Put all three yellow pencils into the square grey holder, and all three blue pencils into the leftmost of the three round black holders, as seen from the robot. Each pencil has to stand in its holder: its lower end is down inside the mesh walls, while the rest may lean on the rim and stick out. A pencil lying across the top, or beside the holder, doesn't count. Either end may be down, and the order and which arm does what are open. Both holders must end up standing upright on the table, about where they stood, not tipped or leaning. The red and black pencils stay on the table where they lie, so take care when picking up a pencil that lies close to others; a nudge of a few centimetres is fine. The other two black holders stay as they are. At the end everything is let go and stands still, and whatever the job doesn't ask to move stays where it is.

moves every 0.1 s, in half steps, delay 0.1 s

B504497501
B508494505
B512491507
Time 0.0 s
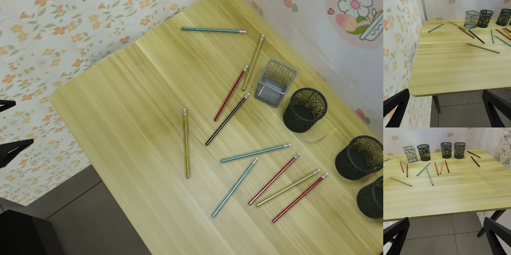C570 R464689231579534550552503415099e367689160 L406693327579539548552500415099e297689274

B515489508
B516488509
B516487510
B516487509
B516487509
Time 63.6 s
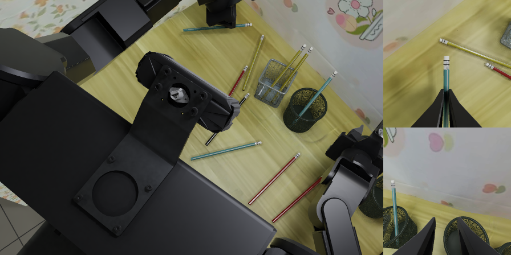C570 R589688320553542574581500441029e575668212 L525711400549587499501498400007e437667361

L533420424505498474494
L541420418506500471494
L541422413503500470494
L536424414502498472494
L533424416504498472494
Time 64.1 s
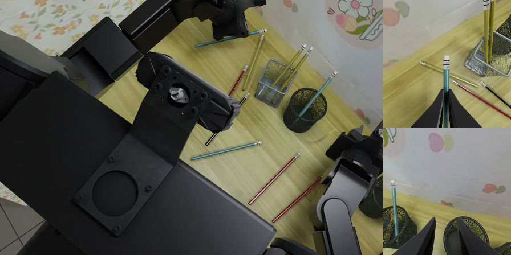C570 R589688320553542574581500441029e575668212 L531696383564577502505498400007e433676347

L533424414505498474494
L532424415505498474494
L531424413504498472494
L526426417504496472494
L517448445504498482494
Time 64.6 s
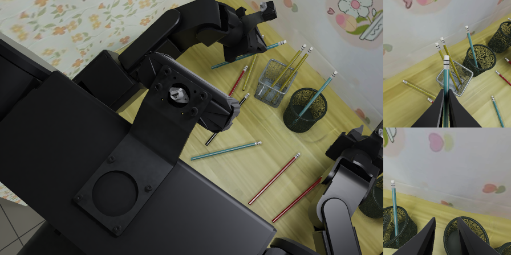C570 R589688320553542574581500441029e575668212 L539681362579561506509499400007e435684334

L507470475503502490494
L500486497
L500490500
L498490501
L498490501
L498492501
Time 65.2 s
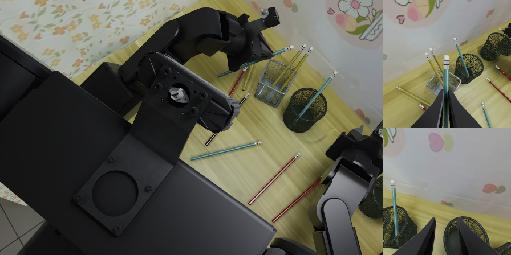C570 R589688320553542574581500441029e575668212 L539679360580559506509499400007e436685330

L498494501
hold
hold
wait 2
L524494492502496486494
L547488483503492473494
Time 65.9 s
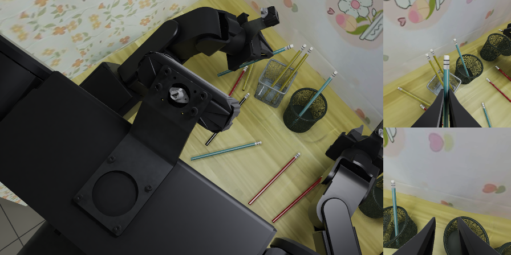C570 R589688320553542574581500441029e575668212 L540677362583555509510502401007e437686328

L564490465498494470494
L571500458497496472494
L555508470497496482494
L556512471495496484494
L565506470499496478494
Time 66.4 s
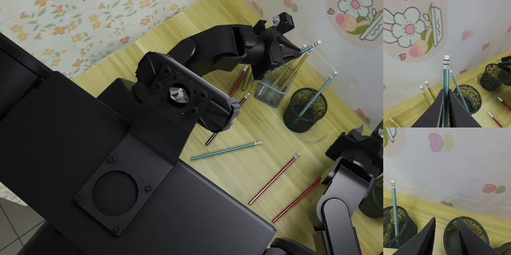C570 R589688320553542574581500441029e575668212 L556670356594528517517503402007e445688321

L558512467495498484494e529502486
L558512467497498485494e527500493
L565508470501496482494
L555512474499498486494
L560506466499498481494e534498495
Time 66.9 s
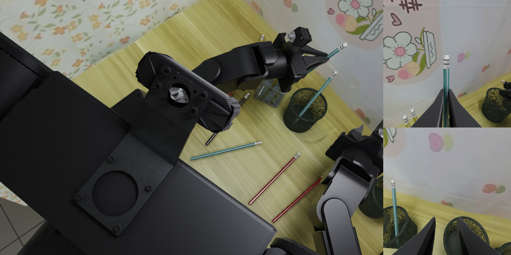C570 R589688320553542574581500441029e575668212 L568667350597511521521501402007e450689317

L558504477504494475494e531496502
L541534478502500489494
L520556490
L502574496e483500515
L498588497498500507494e477500522
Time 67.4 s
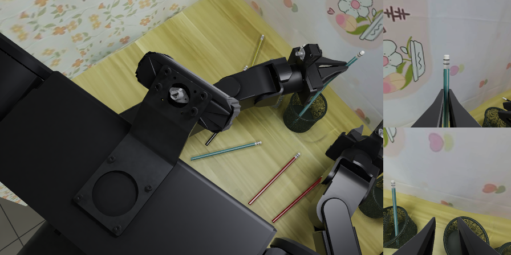C570 R589688320553542574581500441029e575668212 L574670348597495525525499403007e453688317

L494590495500504510494
L494576499499502508494
L498564497496500505494
L496564495496500505494
L495564494496500508494e490500510
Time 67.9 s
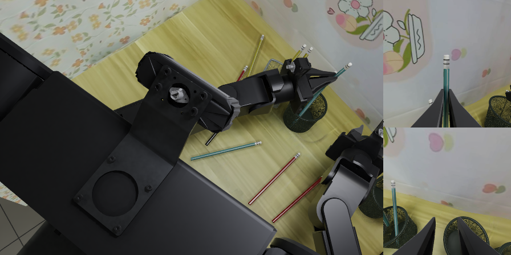C570 R589688320553542574581500441029e575668212 L573682348597496524524500403007e450688320

L495556494498500507494e491498514
L498542494499502506494
L500534497499502506494
L500530497
L497536500
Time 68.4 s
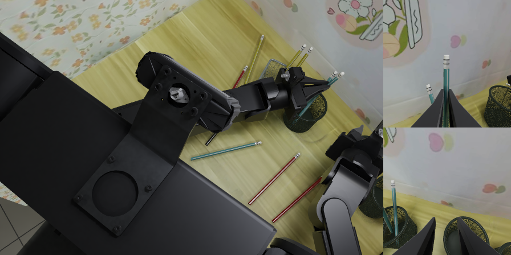C570 R589688320553542574581500441029e575668212 L571689347597498523523500403007e448688321

L497538500
L499536498
L499530496
L500524497498500504514
L500518497498500504514e498498511
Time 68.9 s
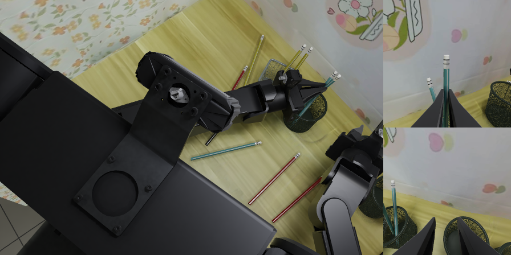C570 R589688320553542574581500441029e575668212 L571691347597498524524500403008e448688321

L500518497498500504512e499498513
L500518497
L502510503
L504508502
L503504500
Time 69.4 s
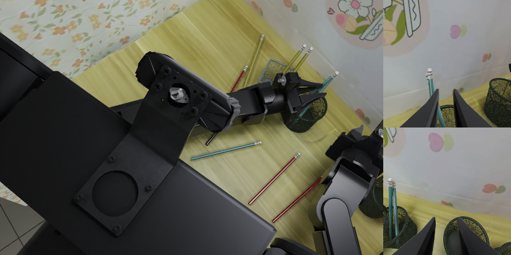C570 R589688320553542574581500441029e575668212 L571693347597500523523499403019e447688322

hold
hold
hold
hold
L485496493496500515511
L469492488494500532511
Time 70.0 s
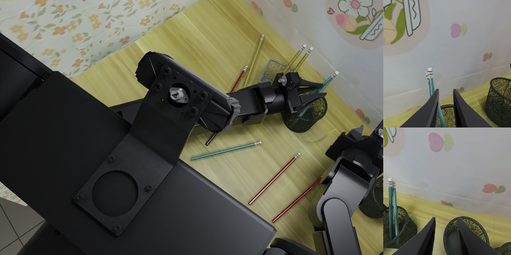C570 R589688320553542574581500441029e575668212 L571697347597509523524500403024e446688322

L449466478493500528506
L438470469492500526500
L433486462491500529500
L435492466493500528500
L439496461493502525500
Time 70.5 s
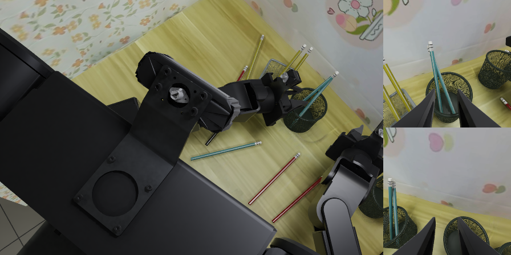C570 R589688320553542574581500441029e575668212 L557697342588541522525500403030e438688320

L436504457495502524500
L444506464496500518500
L446512463494500522500
L443520463492500530500
L446520463492502530500
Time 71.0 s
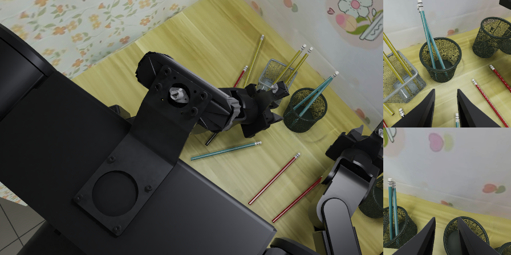C570 R589688320553542574581500441029e575668212 L544703334574564519525500403030e432689317

L450522465492502530500
L456522470494500532500
L459522471492500533500
L469522471491500532500
L478520474491500529500
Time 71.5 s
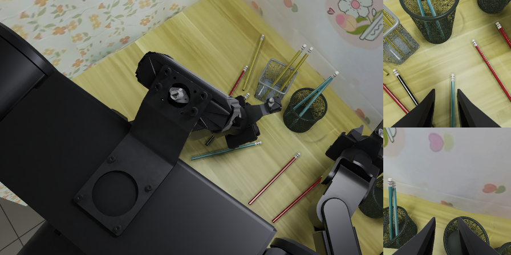C570 R589688320553542574581500441029e575668212 L531711328548587513524501403030e432689315

L486524478491500532500
L489532485490500534500
L502532496496500518500
L507530500
L496534495
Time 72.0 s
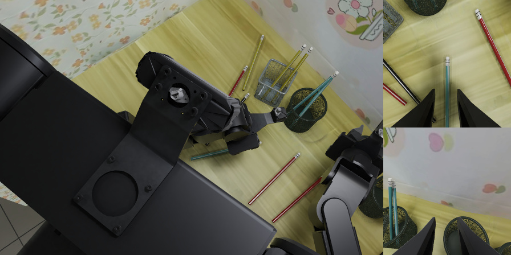C570 R589688320553542574581500441029e575668212 L529718325531595508524500403030e437689315

L494530495
L494522495
L494520495
L494520495
L492524493
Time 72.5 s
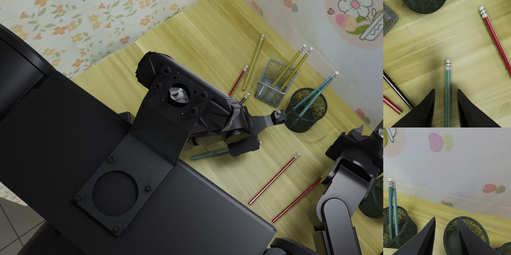C570 R589688320553542574581500441029e575668212 L530722325531595508524500403030e437689315

L491524494
L490522493
L490516493
L490512493
L490510493
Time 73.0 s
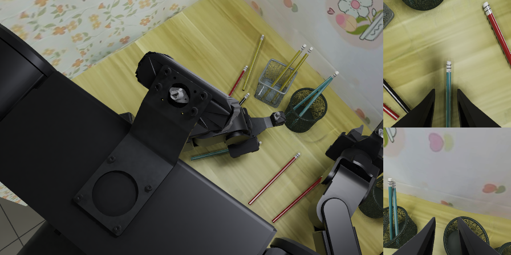C570 R589688320553542574581500441029e575668212 L530724325531595508524500403030e437689315

L490510493
L492508496
L494504499e497498510
hold
hold
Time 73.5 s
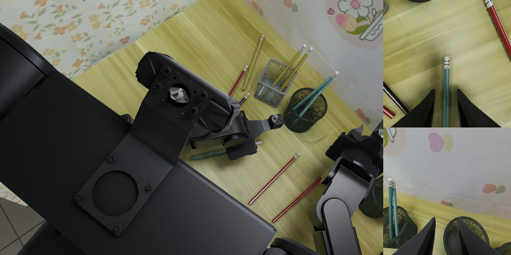C570 R589688320553542574581500441029e575668212 L528726324529595508524501403030e436689314

L504498502
L506496501
L504498499
hold
hold
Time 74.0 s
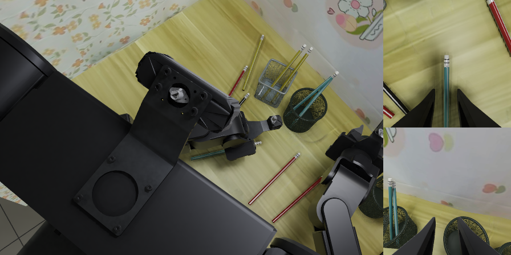C570 R589688320553542574581500441029e575668212 L528726324530595507524500403030e435689315

L506506501
L508514501
L506520501
L503520498
L503514498
L502510496
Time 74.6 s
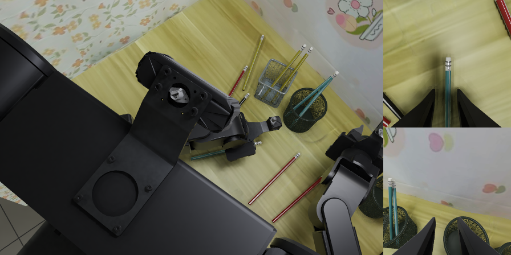C570 R589688320553542574581500441029e575668212 L529729325530595508524500403030e435689315

L504506495500500500470
L502504496500500500470
L502504499498500501484
L499504498498500501494
L500504500500500500494
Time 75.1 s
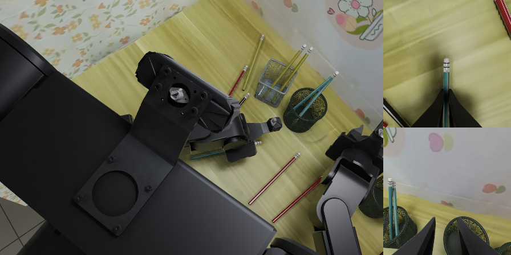C570 R589688320553542574581500441029e575668212 L529730324530595507524500403007e436689315

L500504500501500502494
L499494498
L500482497
L502462499504500485494
L506444501508500470494
L501416502510500463494
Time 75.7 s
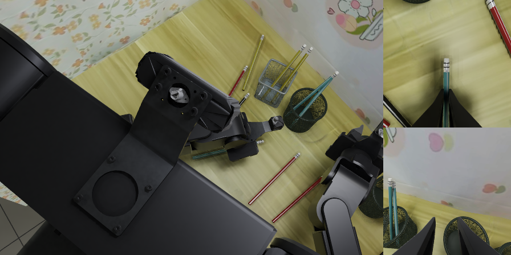C570 R589688320553542574581500441029e575668212 L531723324540591510524500403007e434689315

L497406502508500464494
L507392510510500463494
L513386515512500462494
L514390512509500461494
L510394510509500461494
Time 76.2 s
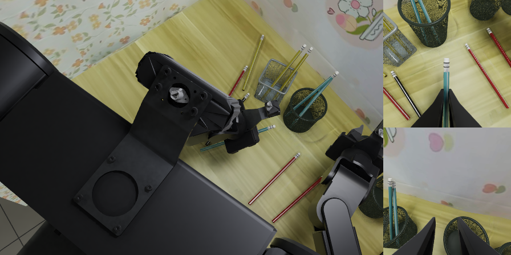C570 R589688320553542574581500441029e575668212 L535702327563576516524500403007e429689314

L508396511510500463494
L508394511508500464494
L502430506506500478494
L495464504505500489494
L494486502
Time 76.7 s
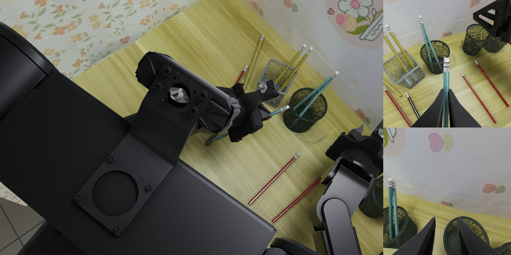C570 R589688320553542574581500441029e575668212 L537686328578560518524499403007e428689315

L494488502
L494488502
L494488502
L495490504
L498494501
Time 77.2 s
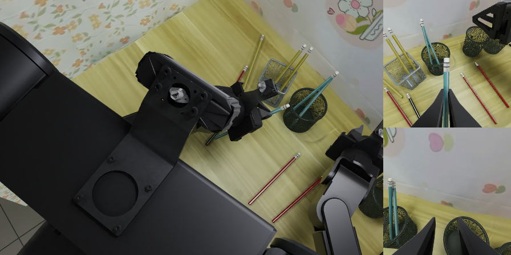C570 R589688320553542574581500441029e575668212 L537685329579559519524500403007e427688315

hold
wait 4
L523486508503500488494
L547472517507500472494
L562476524505500474494
L571482530505500479494
